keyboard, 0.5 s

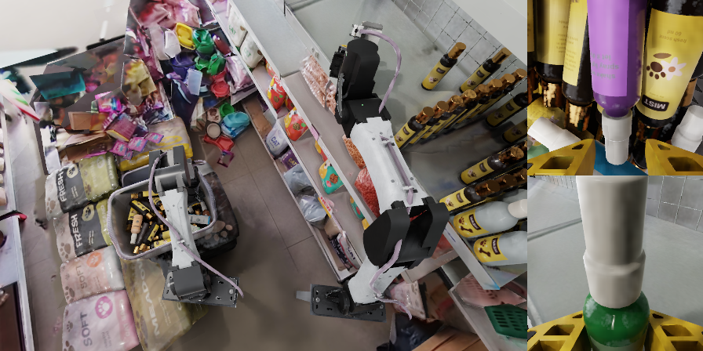R 237 479 547, 26 21 94, 96 1 -27, 29. L -301 1101 331, -24 95 -18, 81 30 50, 30. Camera 524, 2 92 39, 100 -2 0

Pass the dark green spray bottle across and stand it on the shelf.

R> f9 w1 e1 x29 L> a3 f13 s2 x1
